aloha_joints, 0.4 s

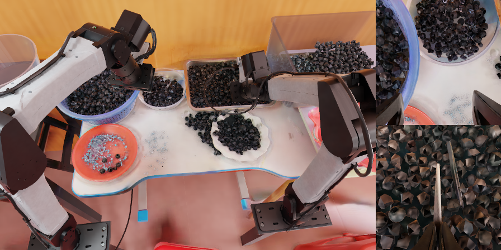R joints 11 98 53 -8 5 6, 414 -239 53, 61 3 -79, 5 -100 0, 6. L joints -33 104 98 -61 -7 -16, 368 89 179, 38 -10 -92, -27 -96 0, 60. Camera -110 5 708, 52 -6 -85, -11 -99 1
[-0.579, 1.816, 1.705, -1.069, -0.126, -0.287, 0.61, 0.193, 1.705, 0.928, -0.144, 0.083, 0.113, 0.06]

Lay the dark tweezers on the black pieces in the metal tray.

[-0.579, 1.816, 1.705, -1.069, -0.126, -0.287, 0.61, 0.205, 1.747, 0.946, -0.071, 0.082, 0.095, 0.01]
